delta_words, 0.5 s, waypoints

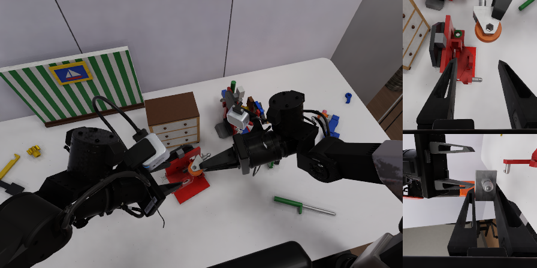R 9 476 216, -95 20 -23, 18 98 12, 18. L -57 470 196, 62 64 45, 59 0 -81, 41. Camera 663, 0 85 52, 100 0 0

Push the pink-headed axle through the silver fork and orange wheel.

R up 1 near 2 tipaway 0 close 18 L left 168 down 88 near 30 tipnear 19 ccw 6 tipleft 23 open 1
